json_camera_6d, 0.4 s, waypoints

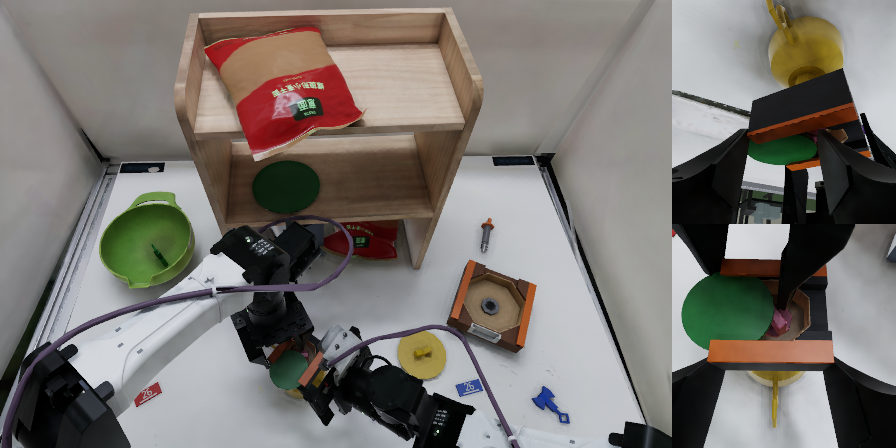R -33 246 712, -78 -26 56, 57 -67 48, 78. L -92 210 700, -4 58 82, 88 -37 30, 55. Camera 831, 2 -56 -83
{"right": {"position": [-0.033, 0.246, 0.712], "rotation": [-0.251, -0.696, -0.672, 0.568, -0.669, 0.480], "gripper": 0.078}, "left": {"position": [-0.092, 0.210, 0.700], "rotation": [-0.478, -0.727, 0.492, 0.877, -0.371, 0.304], "gripper": 0.055}}

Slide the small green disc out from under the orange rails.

{"right": {"position": [-0.033, 0.246, 0.712], "rotation": [-0.251, -0.696, -0.672, 0.568, -0.668, 0.480], "gripper": 0.037}, "left": {"position": [-0.091, 0.213, 0.697], "rotation": [-0.534, -0.700, 0.475, 0.845, -0.418, 0.334], "gripper": 0.076}}
